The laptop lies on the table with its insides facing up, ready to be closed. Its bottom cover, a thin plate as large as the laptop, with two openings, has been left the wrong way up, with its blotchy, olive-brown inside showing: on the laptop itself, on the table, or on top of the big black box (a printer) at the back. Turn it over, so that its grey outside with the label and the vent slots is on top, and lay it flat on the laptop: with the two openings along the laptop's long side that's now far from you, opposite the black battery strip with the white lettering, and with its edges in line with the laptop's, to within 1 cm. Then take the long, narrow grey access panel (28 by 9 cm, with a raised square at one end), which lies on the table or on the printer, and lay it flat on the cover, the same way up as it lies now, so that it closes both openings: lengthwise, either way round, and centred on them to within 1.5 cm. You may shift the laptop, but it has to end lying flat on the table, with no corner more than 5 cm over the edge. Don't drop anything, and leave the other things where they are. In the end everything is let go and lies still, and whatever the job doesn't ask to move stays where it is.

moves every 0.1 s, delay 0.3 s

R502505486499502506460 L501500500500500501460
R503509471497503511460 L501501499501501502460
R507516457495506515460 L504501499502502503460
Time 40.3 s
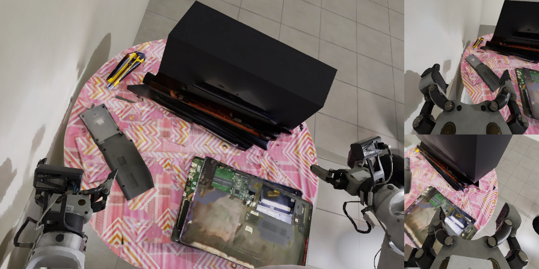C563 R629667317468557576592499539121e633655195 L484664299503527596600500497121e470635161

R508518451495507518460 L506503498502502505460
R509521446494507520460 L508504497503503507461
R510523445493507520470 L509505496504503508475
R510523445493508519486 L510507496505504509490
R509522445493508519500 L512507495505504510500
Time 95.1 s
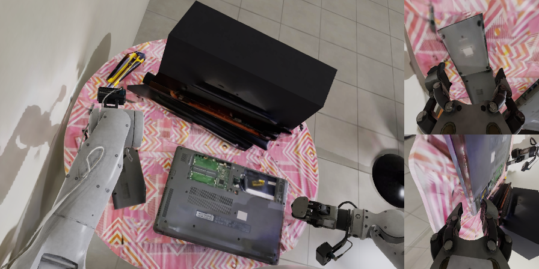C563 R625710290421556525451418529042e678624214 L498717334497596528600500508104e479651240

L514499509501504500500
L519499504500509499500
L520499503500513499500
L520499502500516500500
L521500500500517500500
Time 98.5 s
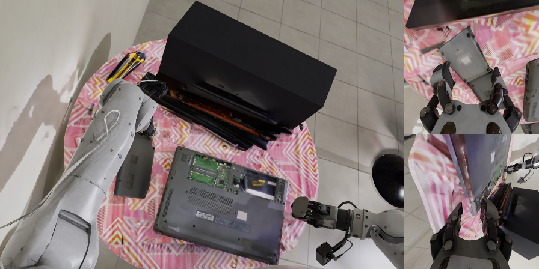C563 R625710290421556525451418529042e678624214 L514716345516595526585500448087e481642254

L498501499
hold
hold
hold
hold
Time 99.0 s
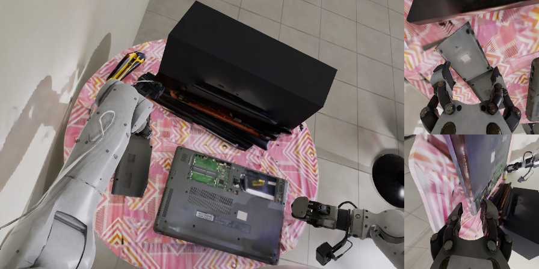C563 R625710290421556525451418529042e678624214 L512717344516595525586500448086e480642254

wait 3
L501501501500500500519
L503501503500502501519
L504500512499502502512
L506497519498501502500
L505496519
L505496516499500501500
L503498513
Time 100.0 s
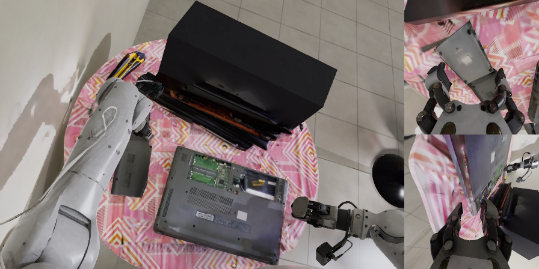C563 R625710290421556525451418529042e678624214 L511718346514596523585500447104e482640257

L503498511499501501500
L503499509
L504499509
L504499509500500501500
L504499507
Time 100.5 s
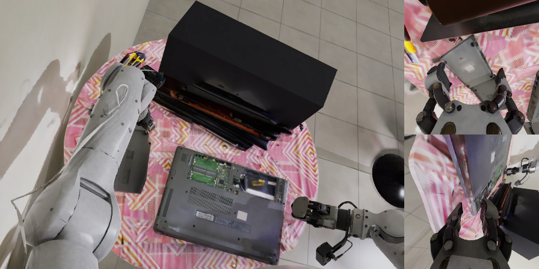C563 R625710290421556525451418529042e678624214 L511718352513597520585500448104e489632266

L505499504
L504498502e508491505
L504498501e506494503
L503498501e505495503
L502499501e505494503
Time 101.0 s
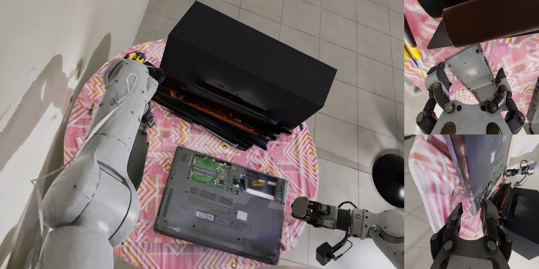C563 R625710290421556525451418529042e678624214 L511719355511597520585500448105e494626270

L503499501e506494503
L502499502e506494503
L502498502e506494503
L504497501
L504498501e505495503
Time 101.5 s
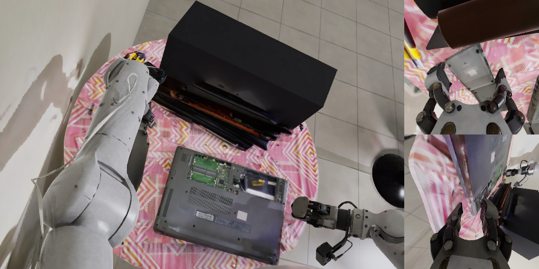C563 R625710290421556525451418529042e678624214 L511719354512597520585500448105e494626270

L502499502e505494503
L501499502e506493504
L503498502e506494503
L503497502e505495503
L503497502
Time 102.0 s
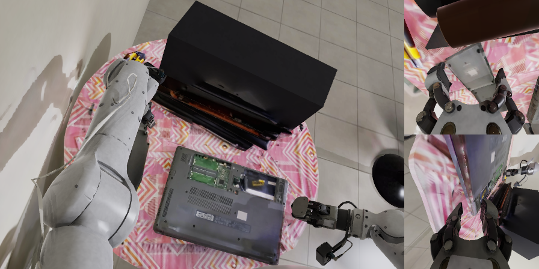C563 R625710290421556525451418529042e678624214 L511719354512597520585500448105e494626270

L503498502e505495503
L502498501e505495503
L503498501e505495503
L502498502e506494503
L502498502e507493504
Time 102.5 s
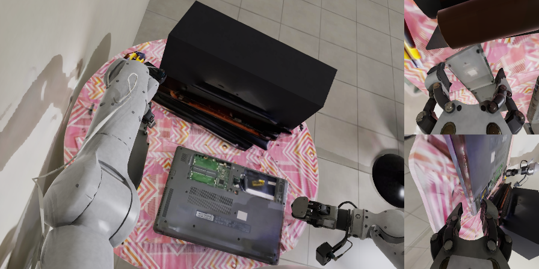C563 R625710290421556525451418529042e678624214 L512719354512597520585500448104e494626271

L503498502e507494504
L504498502e507494504
L504498502e506494504
L504497502e506494504
L504497502e506494503
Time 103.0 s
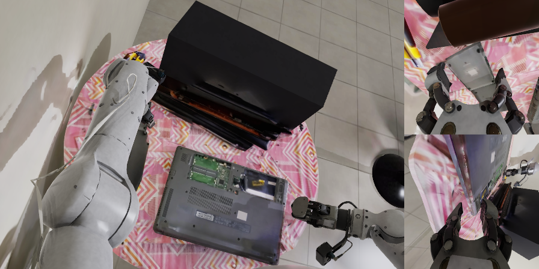C563 R625710290421556525451418529042e678624214 L511719354511597520585501448104e494626270

L503498502e506494503
L503498502e506494503
L503498502e506494503
L504497502e506494503
L504497502e506494503
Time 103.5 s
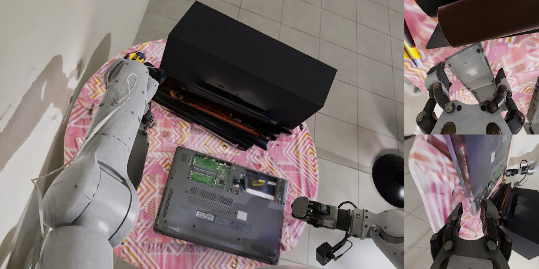C563 R625710290421556525451418529042e678624214 L511719354511597520585500448104e494626270

L503498502e506494503
L502498502e506494503
L503498502e506494504
L504498501e506494503
L504498502e505494503
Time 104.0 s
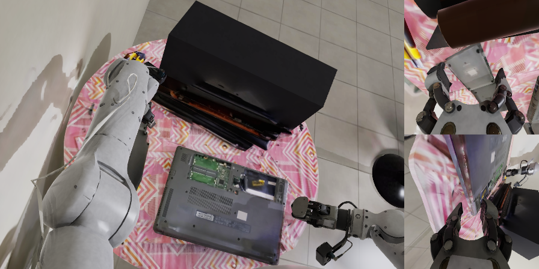C563 R625710290421556525451418529042e678624214 L511719354511597520585501448104e494626270

L503498502e506494504
L502498502e505494503
L503497502e505494503
L503498502e505494503
L502498502e506494503
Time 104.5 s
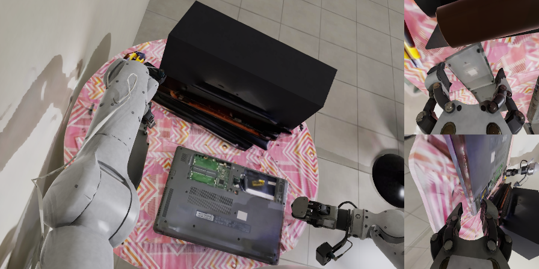C563 R625710290421556525451418529042e678624214 L511719354512597519585500448104e494626270

L502498502e506494503
L503498502e506494503
L503498502e506494503
L503497502e505495503
L503497502e505495503
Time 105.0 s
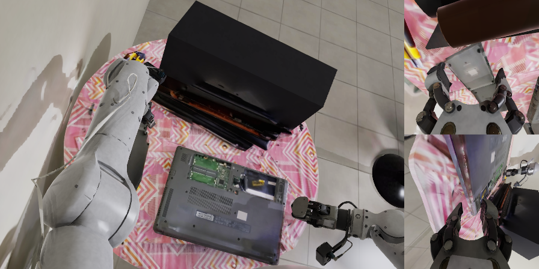C563 R625710290421556525451418529042e678624214 L511719354511597520585500448104e494626270

L503498502e505495503
L502498502e505494503
L502498502e505494503
L502498502e505495503
L502498502e505495503
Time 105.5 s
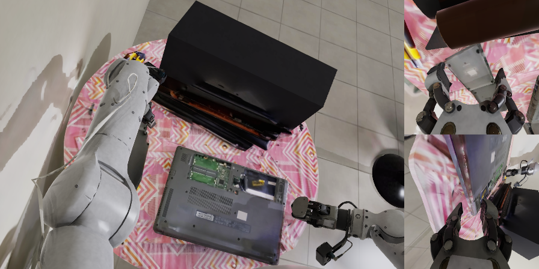C563 R625710290421556525451418529042e678624214 L512719354512597520585500448104e494626270

L503498502e505495503
L503498502e505495503
L502498502e505495503
L503497502e505495503
L503497503500501500514e505495503
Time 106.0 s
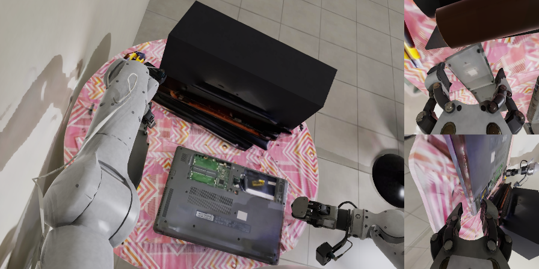C563 R625710290421556525451418529042e678624214 L512719354512597520585500448104e494626271

L503498504501502499514e504495503
L504497506503504498509e500498501
L505497509505506497500
L504499509505506497500
L503499508505506497500
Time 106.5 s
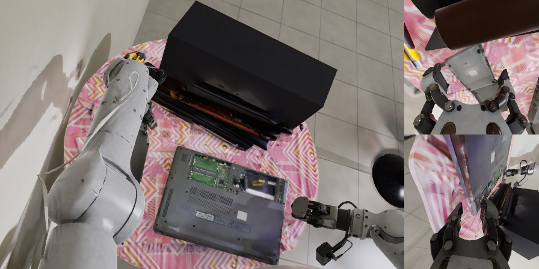C563 R625710290421556525451418529042e678624214 L512719355513597520584500446117e496624272

L504497507503504498500
L502497504e505494503
L501497502
L503496503
L503497503
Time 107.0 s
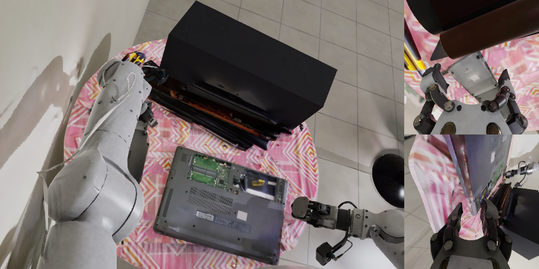C563 R625710290421556525451418529042e678624214 L513719358519595525580500439118e496623272

L504497503
L504497503
L504497503
L504497503e498502499
L504497503e498502499
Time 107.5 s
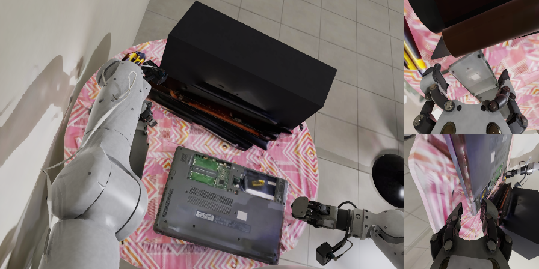C563 R625710290421556525451418529042e678624214 L512719358519595525580500440118e497622273

L503496503e497502499
L503496503e497502499
L502498502
hold
hold
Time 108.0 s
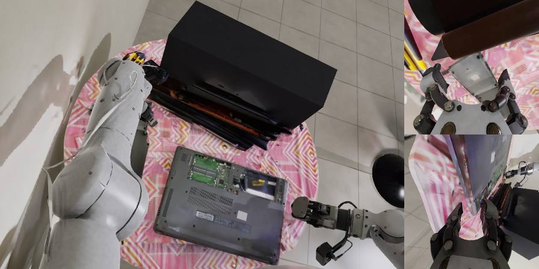C563 R625710290421556525451418529042e678624214 L513719358519595525579500439118e497622273

L502499501
L502499501
L502498500501501500479
L501497500501503500479
L499498495501504499486
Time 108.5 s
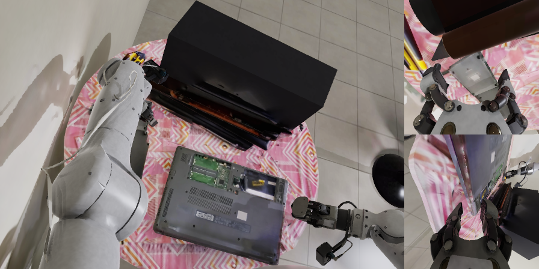C563 R625710290421556525451418529042e678624214 L513719358519595525579500439118e496622272

L498500491500504499500
L497502486500504500500
L496502484500504500500
L497503488
L497503489
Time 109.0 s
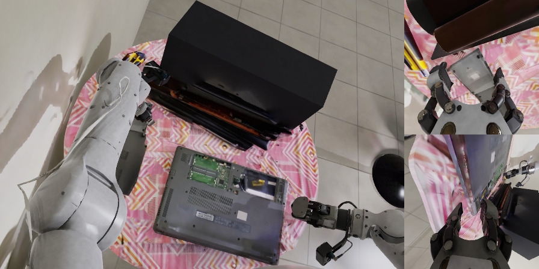C563 R625710290421556525451418529042e678624214 L513717356521595525575501434098e489629268

L497502489
L496502489499501500500
L497502491
L497502491
L497502491
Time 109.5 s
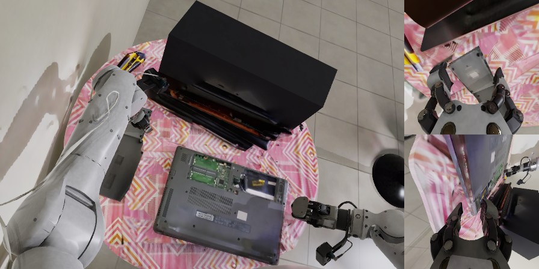C563 R625710290421556525451418529042e678624214 L512717351522595524573501432098e482635262

L497502491
L498502493
L498502496
L499502498
L499501499
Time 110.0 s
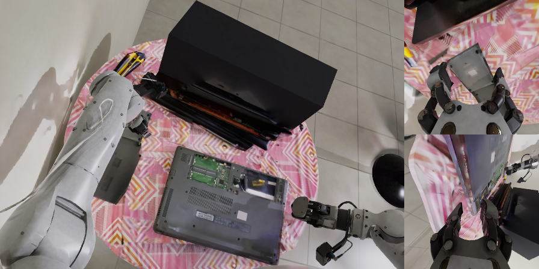C563 R625710290421556525451418529042e678624214 L511718347522595524573501431097e479638258

L499501499
L499501499
L499501499
L499501499
L499501499
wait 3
L498494502501492500500
L496487505501484500500
L496485511502479499500
L495486517503476498500
L495490518503475498500
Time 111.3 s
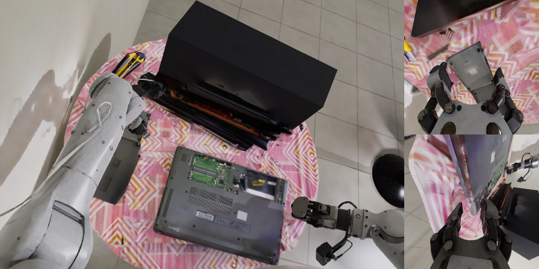C563 R625710290421556525451418529042e678624214 L510717347519595525578501438097e479639257

L495492519503474499500
L494495519502474499500
L494496521503475499500
L494500520503477499500
L495504517502479499500
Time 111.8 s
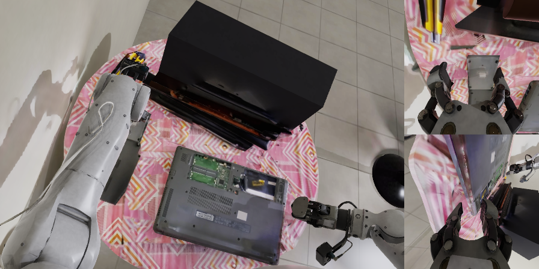C563 R625710290421556525451418529042e678624214 L505713354506594534598501480097e482640257

L497509512502486499500
L500512508502493499500
L501508502501497500500
L501500499
L498499488
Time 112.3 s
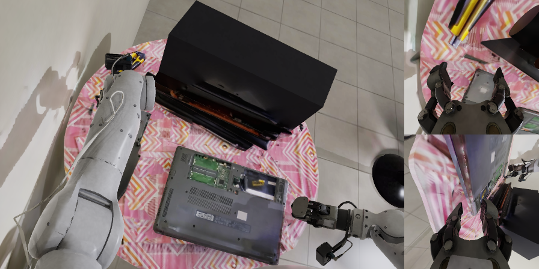C563 R625710290421556525451418529042e678624214 L500717360494593537599501515097e490637261

L494499481
L491500476500501500500
L491500473
L493499478501502500500
L495500483
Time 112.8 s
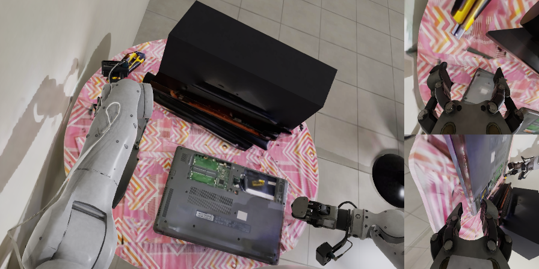C563 R625710290421556525451418529042e678624214 L499718355494593537599500517097e487641257

L498500492
L500499498
hold
hold
hold
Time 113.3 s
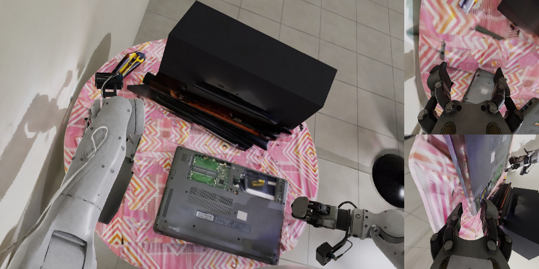C563 R625710290421556525451418529042e678624214 L497718347495593537599500515097e481648247

hold
L498499494
L496499487
L493500477
L492500471
L491501470
L492500475
L494499481
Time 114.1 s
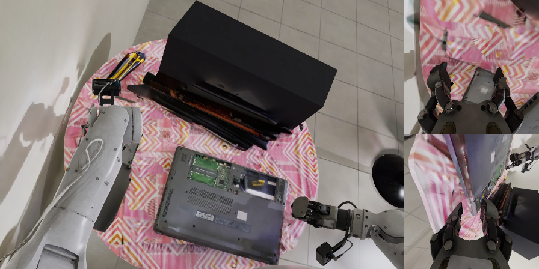C563 R625710290421556525451418529042e678624214 L495718340494593537599500515097e478650241

L495499485
L495499488
L496499492
L499491499
L501483505
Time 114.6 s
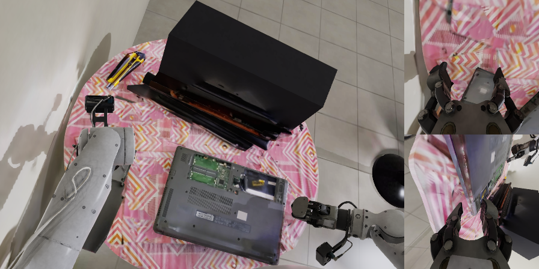C563 R625710290421556525451418529042e678624214 L493718329495593537599500514097e473653231

L501485507
L500492506
L499498503
L499498503
L499498503
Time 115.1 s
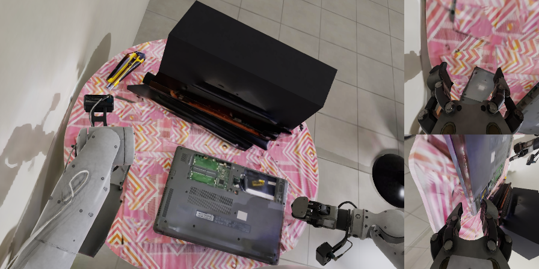C563 R625710290421556525451418529042e678624214 L493714328495593537599500515097e471653230

L499497503
L500497503
L500498502
L500498502
L500498502
L500498502
L500498502
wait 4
L500491491505495499460
L501482482511489497460
L502478470515486494460
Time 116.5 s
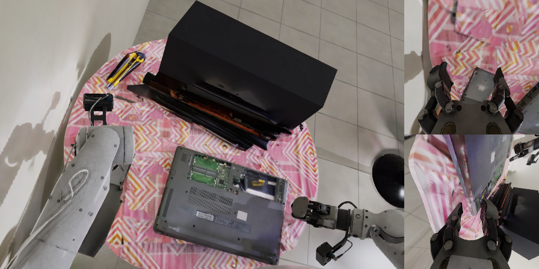C563 R625710290421556525451418529042e678624214 L492714328494593537599500515097e471653228

L502476465517485492473
L501477461518484490484
L502479460518484488494
L503484457518485486500e541491417
L503487456518486485500e547481418
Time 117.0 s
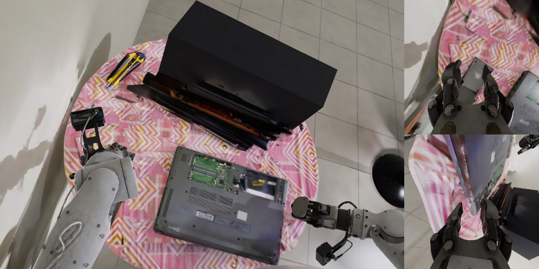C563 R625710290421556525451418529042e678624214 L493702319491580559593486534042e473655208

L502500452516487482500
L501509451515489481500
L495517446511490481500
L491520444509492480500
L486518443506493481500
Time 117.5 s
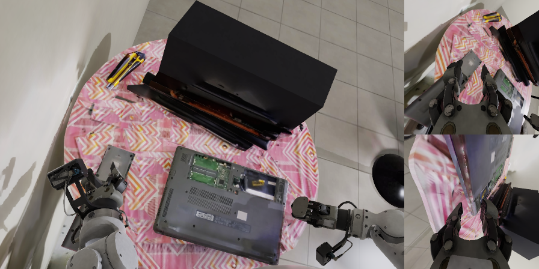C563 R625710290421556525451418529042e678624214 L495693302492555583575449541039e491648172

L482516442503494482500
L481512443502495482500
L479511443501495483500
L481516445502494482500
L485522448503492480500
